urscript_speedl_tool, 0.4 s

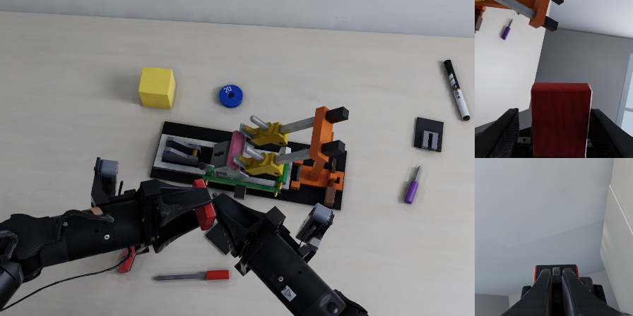R -18 664 223, -68 -3 74, -23 96 -18, 9. L -57 657 219, 91 27 31, 22 -96 19, 55. Camera 951, 0 91 41, 100 0 0

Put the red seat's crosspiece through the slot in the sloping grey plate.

speedl(in_tool([0.000, 0.000, 0.000, 0.00, 0.00, 0.00]), a=5) # right
rq_move(255) # right
speedl(in_tool([0.003, -0.003, 0.007, 0.00, 0.00, 0.00]), a=5) # left
rq_move(113) # left
